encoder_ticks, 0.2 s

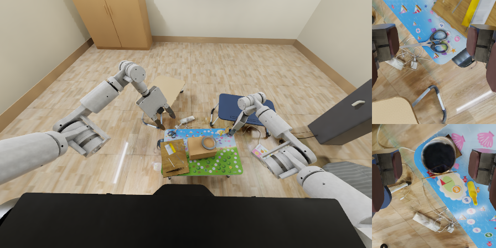R joints 145 -88 53 40 27 -78 -37, 678 -404 64, 19 1 -98, -82 55 -15, 101. L joints -138 -92 133 -68 -43 91 87, 621 125 228, 4 -33 -94, -73 63 -26, 101. Torso joints 42. Base. Camera 65 -3 965, 59 0 -80, 2 -100 2
3699,1046,2651,2499,2353,1160,1628,101,479,1003,3565,1269,1556,3083,3034,101,42,0,0,2048

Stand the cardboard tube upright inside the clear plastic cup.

3697,1041,2648,2477,2353,1180,1623,101,479,1003,3565,1269,1556,3083,3034,101,42,0,0,2048
